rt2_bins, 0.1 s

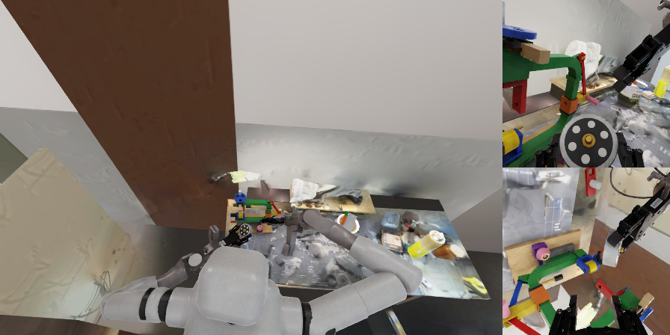R 393 -90 230, 27 64 -72, -21 77 61, 42. L 369 7 169, 64 -76 0, -74 -63 24, 66. Camera -102 -39 1193, 65 4 -76, 8 -100 2

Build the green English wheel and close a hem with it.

0 128 127 126 131 128 128 96 131 125 127 124 128 130 68
